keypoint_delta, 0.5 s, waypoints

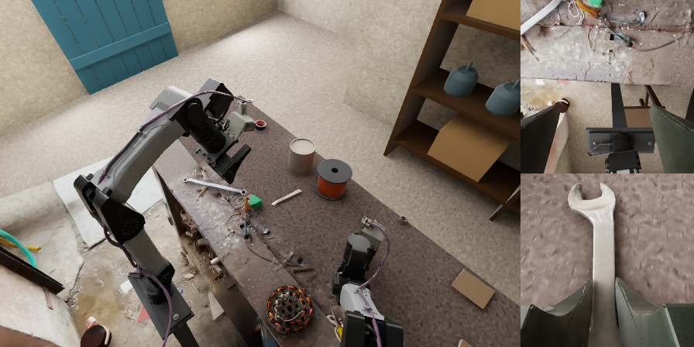R 327 833 483, 54 32 78, 82 2 -58, 21. L -104 558 557, 34 89 29, 64 0 -77, 87. Camera 845, 0 72 70, 100 0 0

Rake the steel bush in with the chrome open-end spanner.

R572493444540501473503500494 L500500500
